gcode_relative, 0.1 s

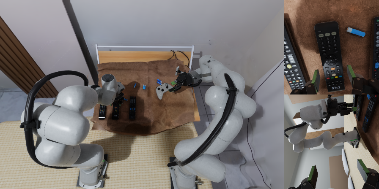R 474 -197 210, -50 87 0, 0 0 -100, 88. L 402 194 50, -1 0 -100, 4 -100 0, 63. Camera -121 -5 1112, 51 0 -86, 4 -100 2

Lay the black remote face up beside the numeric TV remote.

T2 G91 G1 X-0.9 Y1.0 Z13.6 A0.0 B0.0 C0.0 S62.9
